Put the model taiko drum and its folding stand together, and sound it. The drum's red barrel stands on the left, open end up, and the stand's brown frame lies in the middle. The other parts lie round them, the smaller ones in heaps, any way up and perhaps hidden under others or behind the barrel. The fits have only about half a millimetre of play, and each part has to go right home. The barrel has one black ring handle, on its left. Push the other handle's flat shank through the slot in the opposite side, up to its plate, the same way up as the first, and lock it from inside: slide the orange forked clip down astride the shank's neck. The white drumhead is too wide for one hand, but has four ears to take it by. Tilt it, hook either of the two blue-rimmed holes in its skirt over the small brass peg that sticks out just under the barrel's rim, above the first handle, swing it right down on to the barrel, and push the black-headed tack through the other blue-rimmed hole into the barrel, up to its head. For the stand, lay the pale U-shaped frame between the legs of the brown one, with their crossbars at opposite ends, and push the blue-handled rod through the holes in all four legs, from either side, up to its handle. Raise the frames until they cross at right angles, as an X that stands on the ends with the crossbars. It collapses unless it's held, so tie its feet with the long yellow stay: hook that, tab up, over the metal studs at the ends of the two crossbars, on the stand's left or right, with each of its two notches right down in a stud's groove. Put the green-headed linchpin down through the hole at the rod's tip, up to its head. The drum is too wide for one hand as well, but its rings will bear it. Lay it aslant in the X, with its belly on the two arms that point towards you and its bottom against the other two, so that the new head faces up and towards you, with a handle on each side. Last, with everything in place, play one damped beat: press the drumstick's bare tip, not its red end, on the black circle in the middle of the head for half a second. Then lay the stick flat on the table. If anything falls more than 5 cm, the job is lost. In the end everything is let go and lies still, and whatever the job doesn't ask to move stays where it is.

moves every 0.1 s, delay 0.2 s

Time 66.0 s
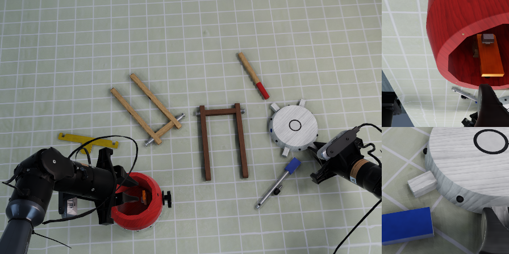C569 R573766344452565559577500564011 L468733309556583500494504600025

R500500499500500500490
R500483499
R500466499
R501469499
R503481501
R505492503
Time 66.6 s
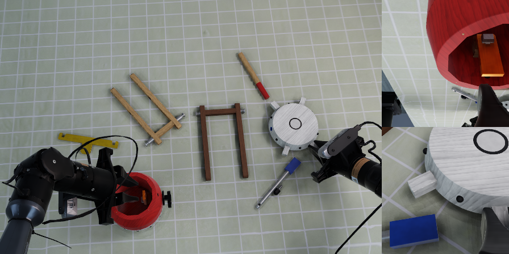C569 R572761343451564558577501564011 L468733309556583500494504600025

R506495503
R506495504
R506495504
R504496504
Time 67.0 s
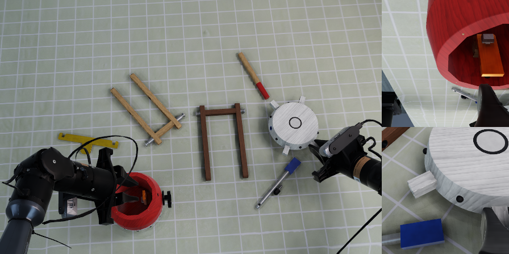C569 R571759343450565558577502564011 L468733309556583500494504600025

R503497502
R501498501
hold
hold
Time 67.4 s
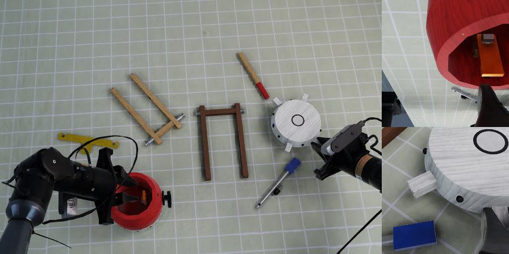C569 R573758344451565559577500564011 L468733309556583500494504600025

hold
R488494494500499497490 L497498500504503501500
R476487489502499493490 L494496500509506501500
R466483483502498491490 L492494499512508501500
R474489485501499494490 L494497499509507501500
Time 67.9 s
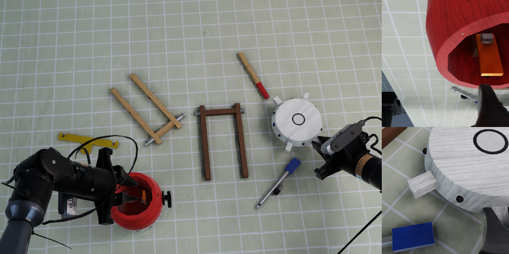C569 R572756343453565560577497564011 L467733309556583501495502600025

R475490486501500496490 L494499498508507501500
R472488485502499496490 L493500497509508502500
R466485482502498496490 L491499496511509502500
R476490486501499497490 L493500497508507502500
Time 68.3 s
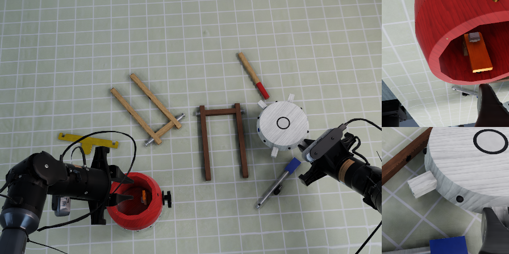C569 R562750339457567561574488566011 L465730310556583507503490599025

R477490486501500498490 L493500497508507502500
R473489484502499499490 L492500497509508503500
R467486481502498499490 L491500496511509503500
R476491485 L493501497508507503500
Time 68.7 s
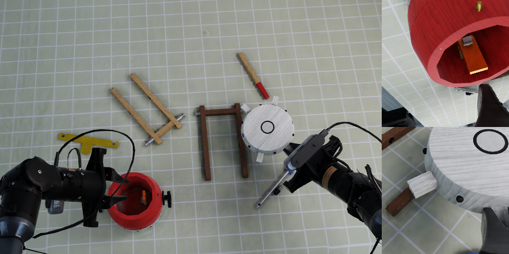C569 R553745335458566562571481568011 L463728310555583511511480597025

R477490486500499500490 L492501497509507503500
R474488485501499500490 L491501497510507503500
R467483484502498501490 L490501497511509504500
R476487489 L493501498508507503500
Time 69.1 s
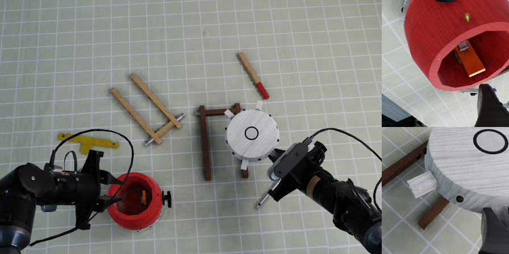C569 R544740330456565563569479569011 L461726309553583516519470593025

R475488489501499501490 L493501498508507503500
R471487487 L491501498509507504500
R464485484500499502490 L489501497511508505500
R475489489 L492502498508506504500
